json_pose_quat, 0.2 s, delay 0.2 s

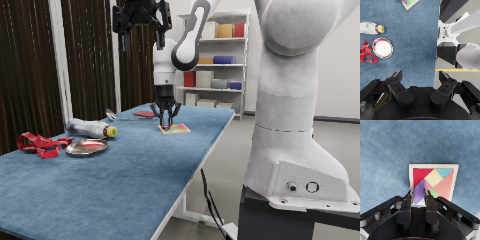R 415 -91 36, -6 9 -99, -82 -57 0, 22. L 326 246 315, -2 -2 -100, -100 1 2, 85. Camera 41 762 284, 33 -91 -25, -94 -34 0
{"right": {"position": [0.415, -0.091, 0.036], "rotation": [0.027, -0.884, 0.464, 0.050], "gripper": 0.022}, "left": {"position": [0.326, 0.246, 0.315], "rotation": [0.016, 0.703, -0.711, 0.002], "gripper": 0.085}}

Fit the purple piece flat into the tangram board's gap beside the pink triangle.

{"right": {"position": [0.417, -0.094, 0.034], "rotation": [0.027, -0.886, 0.460, 0.052], "gripper": 0.000}}
